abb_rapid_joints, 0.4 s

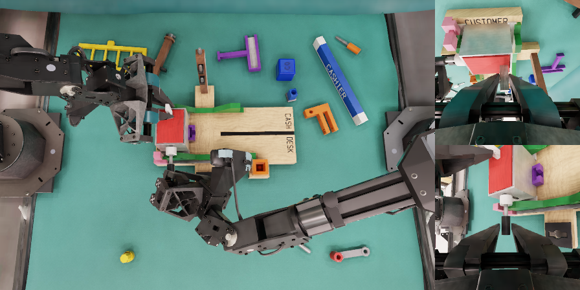R joints 20 34 -4 -64 52 162, -63 103 84, 55 58 -60, 2 -73 -69, 14. L joints 11 -13 41 -3 32 -166, 61 113 122, 6 -49 -87, 100 1 7, 13. Camera -130 10 673, 22 0 -98, 0 -100 0
T_ROB_R: MoveAbsJ [20.3,34.3,-4.5,-63.7,52.4,161.7], vmax, fine, tool0;
T_ROB_R: g_MoveTo 14.3;
T_ROB_L: MoveAbsJ [10.6,-12.6,41.5,-3.3,31.9,-165.9], vmax, fine, tool0;
T_ROB_L: g_MoveTo 13.4;

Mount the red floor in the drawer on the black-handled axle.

T_ROB_R: MoveAbsJ [19.5,34.3,-4.2,-63.9,51.5,161.3], vmax, fine, tool0;
T_ROB_R: g_MoveTo 0.0;
T_ROB_L: MoveAbsJ [10.8,-12.6,41.7,-3.7,32.0,-165.6], vmax, fine, tool0;
T_ROB_L: g_MoveTo 0.0;
